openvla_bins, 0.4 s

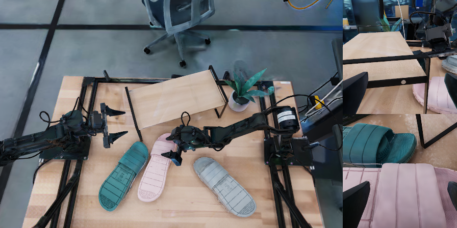R -22 145 993, -83 22 52, 23 -71 67, 80. L -196 36 933, 98 -14 15, 19 91 -37, 80. Camera 1031, 0 -42 -91

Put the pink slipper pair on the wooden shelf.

122 133 135 128 128 128 255 128 128 128 128 128 128 255
